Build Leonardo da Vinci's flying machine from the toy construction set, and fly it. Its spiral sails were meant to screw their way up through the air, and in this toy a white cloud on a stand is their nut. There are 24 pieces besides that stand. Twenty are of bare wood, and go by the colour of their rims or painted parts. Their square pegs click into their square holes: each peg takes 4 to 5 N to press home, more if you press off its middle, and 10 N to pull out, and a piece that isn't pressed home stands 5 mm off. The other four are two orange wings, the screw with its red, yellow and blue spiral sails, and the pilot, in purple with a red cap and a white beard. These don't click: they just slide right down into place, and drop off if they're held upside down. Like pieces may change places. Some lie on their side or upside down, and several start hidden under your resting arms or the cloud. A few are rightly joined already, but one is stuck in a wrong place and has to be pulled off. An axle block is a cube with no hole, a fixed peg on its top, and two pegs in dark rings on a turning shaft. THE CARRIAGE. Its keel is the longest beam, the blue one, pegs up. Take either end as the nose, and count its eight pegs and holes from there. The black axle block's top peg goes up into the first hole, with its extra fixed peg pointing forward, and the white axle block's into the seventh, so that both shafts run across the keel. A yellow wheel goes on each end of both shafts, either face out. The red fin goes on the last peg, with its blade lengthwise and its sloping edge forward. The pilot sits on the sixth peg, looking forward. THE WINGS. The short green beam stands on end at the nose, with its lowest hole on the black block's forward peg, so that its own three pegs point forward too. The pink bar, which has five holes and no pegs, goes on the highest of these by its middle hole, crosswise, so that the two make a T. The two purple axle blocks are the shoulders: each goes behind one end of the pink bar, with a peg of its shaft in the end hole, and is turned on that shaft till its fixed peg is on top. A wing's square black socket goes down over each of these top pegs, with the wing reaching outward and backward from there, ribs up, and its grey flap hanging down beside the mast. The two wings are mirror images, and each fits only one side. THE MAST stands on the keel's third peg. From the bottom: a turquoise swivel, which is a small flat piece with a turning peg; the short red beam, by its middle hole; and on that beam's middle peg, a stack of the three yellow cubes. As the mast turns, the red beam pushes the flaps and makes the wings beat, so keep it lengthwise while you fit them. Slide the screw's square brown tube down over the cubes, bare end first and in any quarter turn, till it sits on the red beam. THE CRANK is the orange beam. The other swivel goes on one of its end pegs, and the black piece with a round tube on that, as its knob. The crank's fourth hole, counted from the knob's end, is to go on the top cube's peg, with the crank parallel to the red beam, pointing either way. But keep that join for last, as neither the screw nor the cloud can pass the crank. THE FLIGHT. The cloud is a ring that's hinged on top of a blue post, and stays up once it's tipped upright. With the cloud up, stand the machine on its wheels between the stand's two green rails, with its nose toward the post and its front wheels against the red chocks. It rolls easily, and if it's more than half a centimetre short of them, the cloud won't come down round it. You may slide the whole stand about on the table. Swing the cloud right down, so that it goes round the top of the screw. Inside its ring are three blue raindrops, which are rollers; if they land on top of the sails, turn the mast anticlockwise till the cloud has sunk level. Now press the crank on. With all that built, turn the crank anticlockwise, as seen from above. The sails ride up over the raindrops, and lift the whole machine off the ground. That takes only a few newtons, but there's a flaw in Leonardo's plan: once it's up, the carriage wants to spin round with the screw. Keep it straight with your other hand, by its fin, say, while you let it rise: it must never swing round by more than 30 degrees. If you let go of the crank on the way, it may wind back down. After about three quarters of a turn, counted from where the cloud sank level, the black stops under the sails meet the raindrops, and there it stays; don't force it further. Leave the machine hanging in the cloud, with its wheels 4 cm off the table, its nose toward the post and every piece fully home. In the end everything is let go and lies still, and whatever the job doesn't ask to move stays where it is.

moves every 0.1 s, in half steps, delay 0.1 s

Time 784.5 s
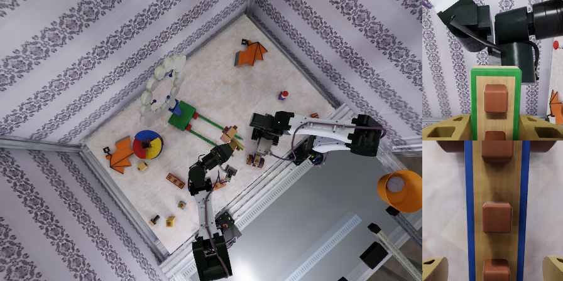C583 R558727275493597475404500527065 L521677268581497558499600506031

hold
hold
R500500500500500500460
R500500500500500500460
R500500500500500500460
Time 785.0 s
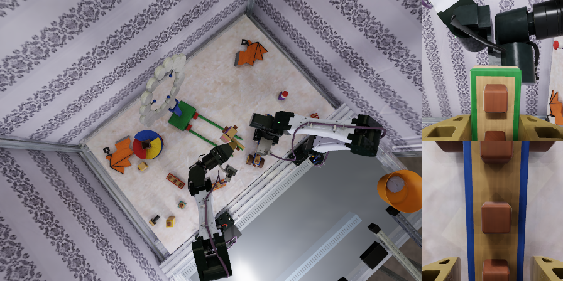C583 R558727275493597475404500527039 L521677268581497558499600506031

R500500500500500500469
R500500500500500500470
R500500500500500500470
L497498497486496491490
L494496498474492484490
L493494496461488475490
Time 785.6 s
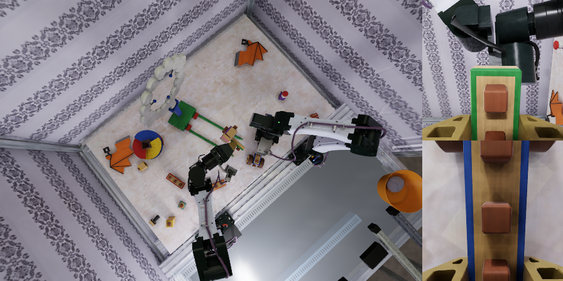C583 R558727275493597475404500527031 L521676267581497558500600505031

L490500497450484469490
L488512498443482465490
L487522500437480463490
L487530500433480462490
L487532500433480459490
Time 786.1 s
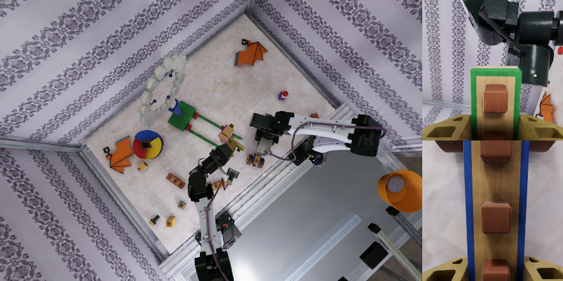C583 R558727275493597475404500527031 L520670266576497565516598486031

L489534501433480459490
L490536499433480459490
L490536499434480458490
L488532498435480459490
L488532498437480460490
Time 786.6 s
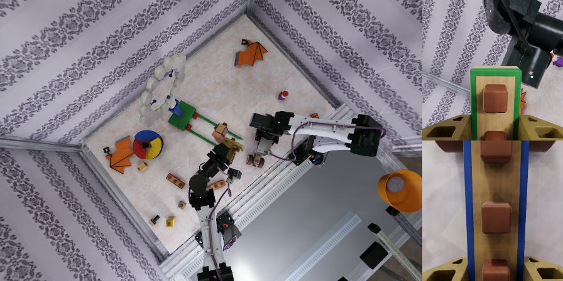C583 R558727275493597475404500527031 L519669265570501571535587465031

L490532497438480459490
L490528497438478459490
L490522497441478458490
L488518498443478460490
L489512501445478459490
